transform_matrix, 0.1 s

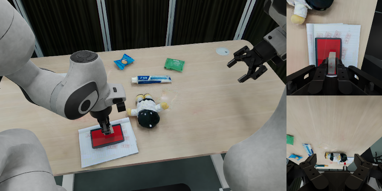R 479 -367 162, -9 70 -71, -99 -14 0, 85. L 301 151 81, -1 -4 -100, -98 -20 2, 15. Camera -138 40 740, 67 -4 -74, -7 -100 -1
right matrix: 0.102 -0.990 -0.094 0.479 -0.703 -0.139 0.698 -0.367 -0.704 -0.005 -0.710 0.162; gripper: 0.085
left matrix: 0.198 -0.980 -0.013 0.301 -0.980 -0.198 -0.039 0.151 0.035 0.021 -0.999 0.081; gripper: 0.015

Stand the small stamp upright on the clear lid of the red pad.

right matrix: 0.101 -0.990 -0.095 0.478 -0.702 -0.139 0.698 -0.367 -0.705 -0.004 -0.709 0.162
left matrix: 0.201 -0.980 0.001 0.310 -0.980 -0.201 -0.003 0.160 0.003 -0.001 -1.000 0.070; gripper: 0.000
